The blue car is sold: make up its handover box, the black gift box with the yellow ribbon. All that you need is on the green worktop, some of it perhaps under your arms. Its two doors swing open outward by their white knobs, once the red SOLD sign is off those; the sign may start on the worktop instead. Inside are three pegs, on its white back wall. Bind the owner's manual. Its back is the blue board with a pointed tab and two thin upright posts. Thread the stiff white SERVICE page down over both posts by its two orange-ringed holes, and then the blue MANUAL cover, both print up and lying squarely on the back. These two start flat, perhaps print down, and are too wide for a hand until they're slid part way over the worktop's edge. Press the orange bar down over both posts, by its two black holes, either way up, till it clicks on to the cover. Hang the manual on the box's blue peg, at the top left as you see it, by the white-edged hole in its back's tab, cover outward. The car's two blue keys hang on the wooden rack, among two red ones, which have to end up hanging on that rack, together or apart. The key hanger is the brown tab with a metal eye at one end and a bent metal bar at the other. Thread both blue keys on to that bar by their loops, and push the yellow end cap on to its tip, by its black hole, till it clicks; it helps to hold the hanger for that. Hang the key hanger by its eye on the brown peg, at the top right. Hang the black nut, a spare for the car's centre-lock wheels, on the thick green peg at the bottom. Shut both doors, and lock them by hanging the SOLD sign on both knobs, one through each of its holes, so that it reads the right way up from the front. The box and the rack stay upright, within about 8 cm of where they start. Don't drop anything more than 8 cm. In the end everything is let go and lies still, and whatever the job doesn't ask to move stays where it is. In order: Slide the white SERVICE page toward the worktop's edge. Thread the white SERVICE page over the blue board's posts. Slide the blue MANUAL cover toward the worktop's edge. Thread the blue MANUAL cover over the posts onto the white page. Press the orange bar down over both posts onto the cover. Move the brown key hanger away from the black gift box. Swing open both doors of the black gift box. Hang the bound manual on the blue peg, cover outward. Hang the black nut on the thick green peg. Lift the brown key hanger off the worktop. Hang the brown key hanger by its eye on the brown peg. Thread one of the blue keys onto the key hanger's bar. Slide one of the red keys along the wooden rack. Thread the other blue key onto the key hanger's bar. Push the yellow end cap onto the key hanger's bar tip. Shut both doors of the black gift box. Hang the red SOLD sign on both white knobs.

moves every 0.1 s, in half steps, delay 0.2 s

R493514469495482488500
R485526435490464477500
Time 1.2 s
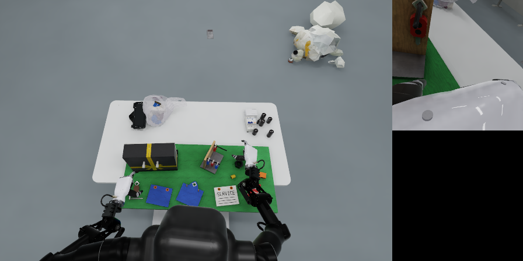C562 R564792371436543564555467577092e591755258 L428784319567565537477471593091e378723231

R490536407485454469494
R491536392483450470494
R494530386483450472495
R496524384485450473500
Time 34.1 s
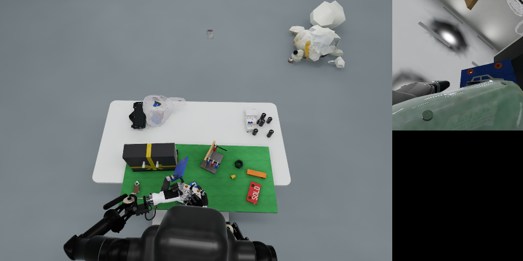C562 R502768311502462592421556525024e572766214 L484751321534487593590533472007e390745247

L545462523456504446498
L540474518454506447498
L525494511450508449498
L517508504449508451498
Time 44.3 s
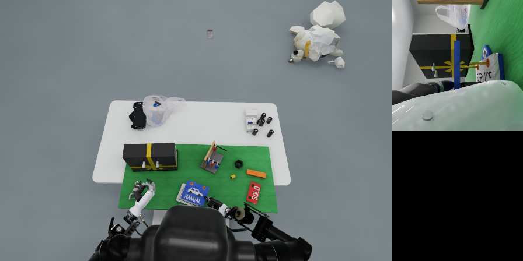C562 R514798302437508577504600493007e602749243 L438767316474531592595492530025e394738210

R468510501
R438520503502502500497
R452512501
R482504500
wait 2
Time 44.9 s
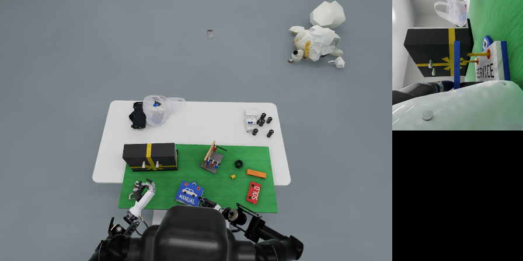C562 R506800302437507578504600494007e598753244 L438767316474531592595492530025e394738210

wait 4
R530490499
R560480498
R548486499
R518496498
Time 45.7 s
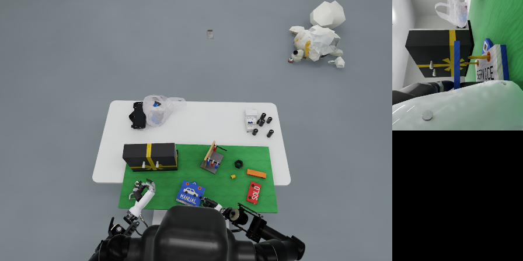C562 R511798302437507578503600494007e600751244 L438767316474531592595492530025e394738210

R500498496
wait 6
R490504501
R478510500
R472514501
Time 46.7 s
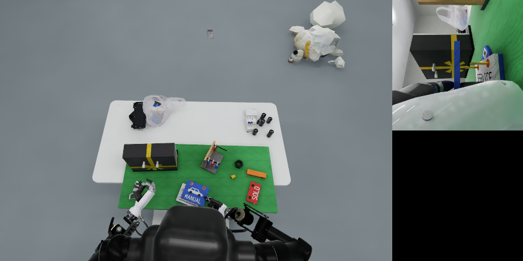C562 R513798302437507578504600494007e603748243 L438767316474531592595492530025e394738210

R472514503
R476512503500498500497e488508523
R480512502e493502527
R486508503
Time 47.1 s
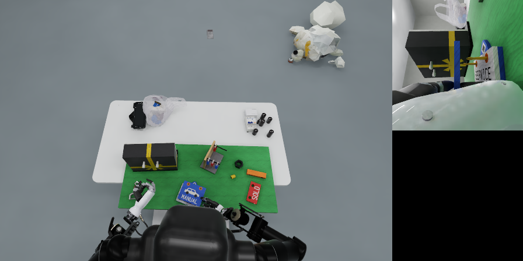C562 R508801302437507577504600493007e600751244 L438767316474531592595492530025e394738210

R492510503498500498497
R496514502
R498514500496500496497
R498514500491500493497e497494528
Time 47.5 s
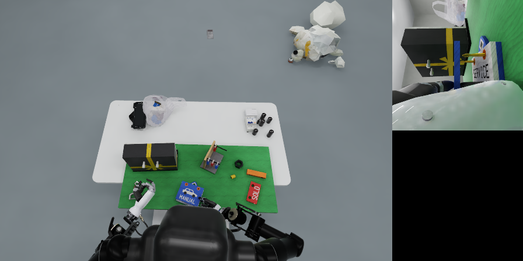C562 R506803302437508577504600493007e599751248 L438767316474531592595492530025e394738210

R498514502489500491497e500480554
R501508506495498492514
R503504506501498494511
R502502502502500498506
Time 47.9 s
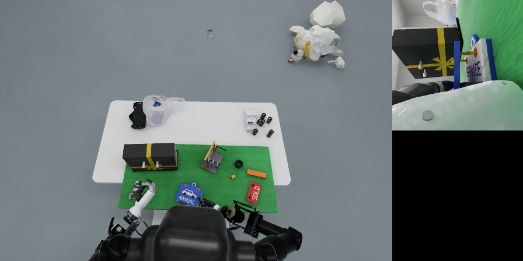C562 R506805302437516576508599487007e598750253 L438767316474531592595492530025e394738210

hold
hold
hold
hold
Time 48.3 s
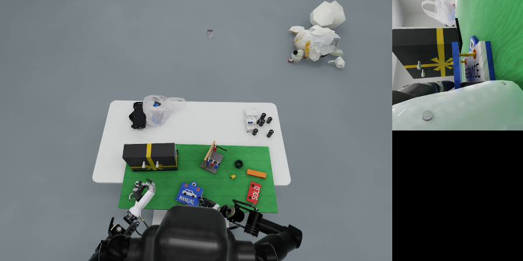C562 R506805302437516576509599487009e599749254 L438767316474531592595492530025e394738210

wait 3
R511500489
R520500476
R527502469498500498506
R527502469498500498506e525468493
R530480477502500500506e532456499
R533456484506500499505
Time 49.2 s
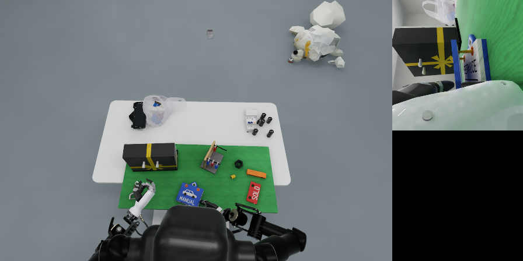C562 R510805297437516576509599487012e603745251 L438767316474531592595492530025e394738210

R545448525524500501512
R557450560540500502511
R574454571552494495516
R582452568557486490513
